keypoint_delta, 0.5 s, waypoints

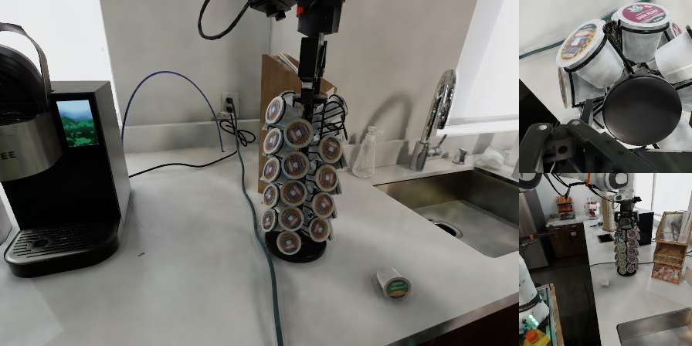R 98 84 524, 0 100 0, 32 0 95, 87. Camera 414, 1 41 91, 100 -3 0

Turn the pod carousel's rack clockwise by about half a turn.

R500442499499501496501501505
